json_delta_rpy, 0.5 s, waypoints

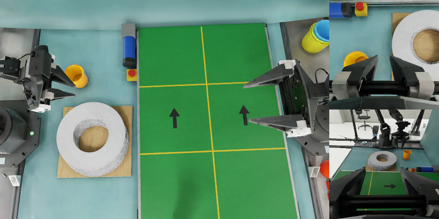R -7 -183 273, -3 99 -12, 100 3 2, 67. L 104 262 100, 1 -62 -79, -100 -1 -1, 23. Camera -160 -4 769, 28 0 -96, -4 -100 -1

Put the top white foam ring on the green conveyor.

{"right": {"position": {"x": 0.0, "y": 0.0, "z": 0.2}}, "left": {"position": {"x": -71.1, "y": 0.5, "z": -1.6}, "rotation": {"roll": -3.9, "pitch": 0.7, "yaw": -18.7}, "grip": 0.36}}
